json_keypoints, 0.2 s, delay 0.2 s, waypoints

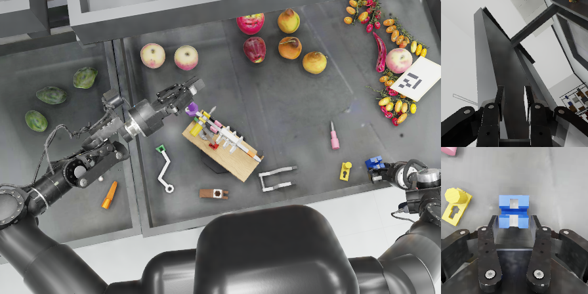R 279 -496 40, 33 8 -94, 20 -98 -1, 47. L 455 53 445, 52 -85 1, 54 32 -78, 27. Camera 95 30 1314, 23 -2 -97, -9 -100 0
{"right": {"points": [239.1, -505.2, 152.4, 272.2, -462.7, 40.1, 285.6, -528.8, 39.2]}, "left": {"points": [392.0, 155.6, 444.2, 467.2, 60.8, 426.6, 442.0, 45.6, 463.4]}}

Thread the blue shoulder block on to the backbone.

{"right": {"points": [239.4, -504.1, 152.1, 277.1, -485.1, 39.4, 281.1, -504.7, 39.1]}, "left": {"points": [392.3, 155.7, 444.3, 467.2, 60.7, 426.5, 442.1, 45.7, 463.1]}}
